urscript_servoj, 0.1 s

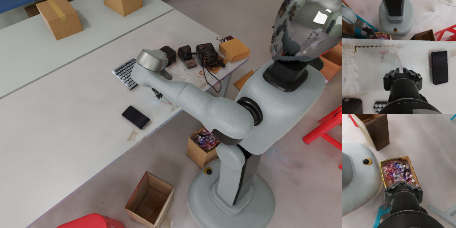R joints -40 60 -78 45 38 4 0, 278 -230 -398, 25 29 -92, 91 -40 12, 0. L joints -30 -75 106 -71 1 -31 46, 537 80 27, -1 -1 -100, -4 100 -1, 16. Camera -152 625 1105, 42 -39 -82, -68 -74 0
servoj([-0.7042, 1.0441, -1.3614, 0.7793, 0.6678, 0.0638, -0.0047]) # right
rq_move(254) # right
servoj([-0.5307, -1.3128, 1.8454, -1.2447, 0.0227, -0.5497, 0.7964]) # left
rq_move(214) # left

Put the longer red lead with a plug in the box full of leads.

servoj([-0.7514, 1.2156, -1.4046, 0.5479, 0.5500, 0.0099, 0.0402]) # right
rq_move(255) # right
servoj([-0.5258, -1.3179, 1.8465, -1.2392, 0.0322, -0.5456, 0.7929]) # left
rq_move(212) # left
